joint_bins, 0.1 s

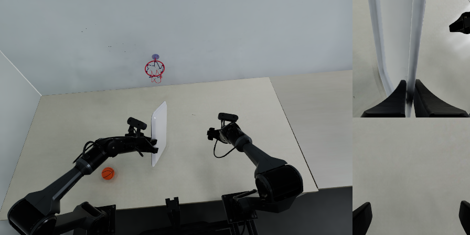R joints 9 82 -42 -20 37 44, 292 -274 118, 37 -12 -92, -29 -96 1, 99. L joints -37 71 -50 -29 32 15, 250 50 219, 39 -58 -71, -59 -75 29, 8. Camera -124 -31 976, 54 -3 -84, -8 -100 -2

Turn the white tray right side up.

128 128 128 128 128 128 255 123 129 134 144 119 132 0
